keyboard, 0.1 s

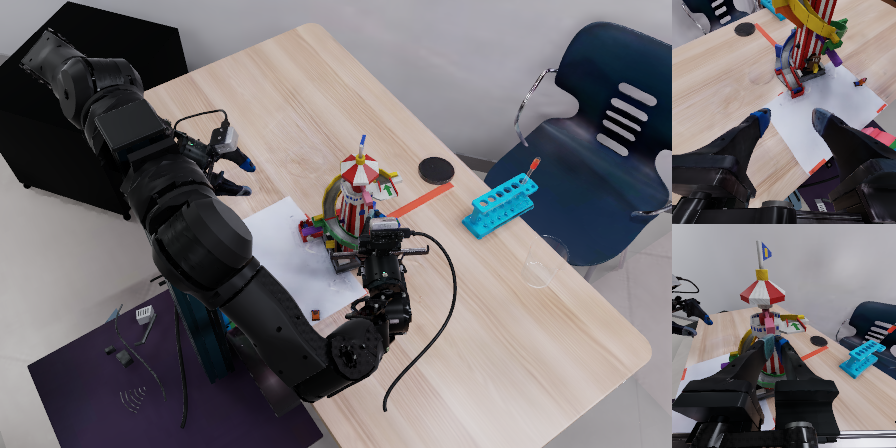R 75 874 633, -8 0 100, 100 1 8, 0. L -159 948 763, 83 56 -5, -6 0 -100, 51. Camera 1094, 1 82 57, 100 -1 0

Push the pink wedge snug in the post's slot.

L> f1
